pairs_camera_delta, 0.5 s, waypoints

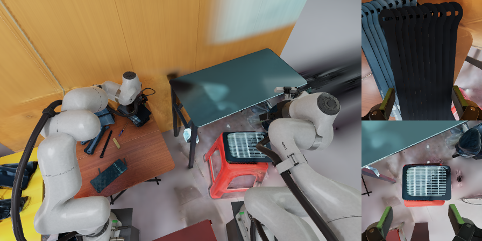R 415 -8 913, -4 12 99, 100 -3 4, 91. L -285 -74 1350, -5 49 87, 73 -58 36, 91. Camera 1140, -1 -57 -82

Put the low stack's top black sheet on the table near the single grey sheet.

L: position x=-6 y=+4 z=+4 rotation rx=-0.4 ry=-0.4 rz=-0.6
